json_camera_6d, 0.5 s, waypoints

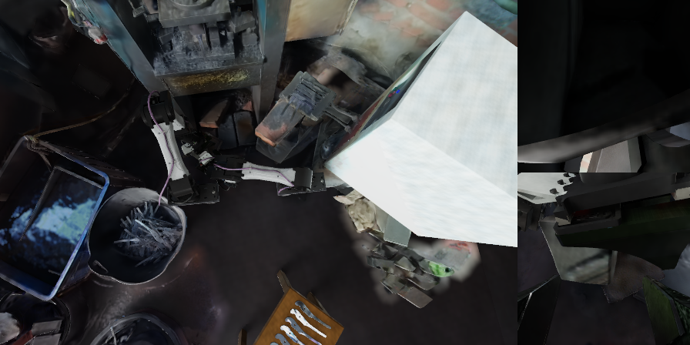R -292 -95 1150, -60 -73 33, 78 -63 3, 87. L -269 -173 1168, 40 18 90, -55 -74 39, 39. Camera 1323, 4 -18 -98
{"right": {"position": [-0.292, -0.095, 1.150], "rotation": [-0.189, -0.273, -0.943, 0.776, -0.630, 0.027], "gripper": 0.087}, "left": {"position": [-0.269, -0.173, 1.168], "rotation": [-0.734, 0.650, 0.195, -0.549, -0.738, 0.393], "gripper": 0.039}}

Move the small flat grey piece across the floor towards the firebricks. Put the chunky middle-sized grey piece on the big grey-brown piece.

{"right": {"position": [-0.305, -0.087, 1.169], "rotation": [-0.176, -0.304, -0.936, 0.748, -0.660, 0.073], "gripper": 0.087}, "left": {"position": [-0.272, -0.173, 1.166], "rotation": [-0.751, 0.632, 0.194, -0.539, -0.755, 0.374], "gripper": 0.039}}
